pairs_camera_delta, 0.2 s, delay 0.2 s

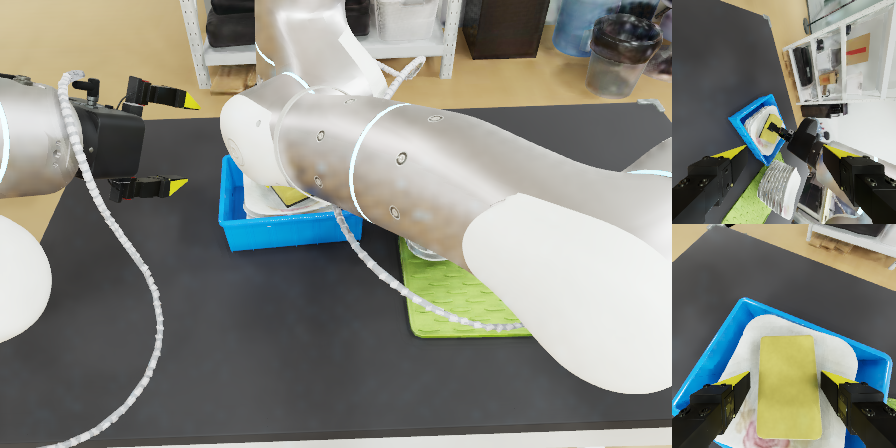R -72 -88 912, -11 51 85, 86 -38 34, 76. L -189 -92 677, 38 -11 92, 24 -94 -22, 83. Camera 686, -3 -70 -71

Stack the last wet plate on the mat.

R: position x=-1 y=-1 z=+1 grip=+6 | L: position x=+1 y=+2 z=-1 rotation rx=-0.2 ry=-0.1 rz=+0.0 grip=+1
